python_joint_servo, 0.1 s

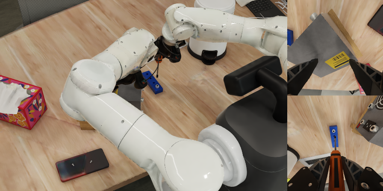R joints -9 -56 9 -81 -38 -30 72, 585 -149 182, 44 -4 -90, 20 98 5, 24. L joints -16 -70 27 -84 9 -7 -67, 534 65 179, 36 13 -92, -28 96 2, 75. Camera -272 488 1072, 58 -38 -72, -55 -84 1
right.servo_j([-0.164, -0.969, 0.149, -1.407, -0.663, -0.519, 1.255])
right.gripper.move(0.024)
left.servo_j([-0.274, -1.227, 0.474, -1.460, 0.151, -0.119, -1.163])
left.gripper.move(0.075)

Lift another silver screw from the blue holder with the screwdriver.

right.servo_j([-0.181, -0.969, 0.079, -1.446, -0.767, -0.512, 1.190])
right.gripper.move(0.000)
left.gripper.move(0.074)
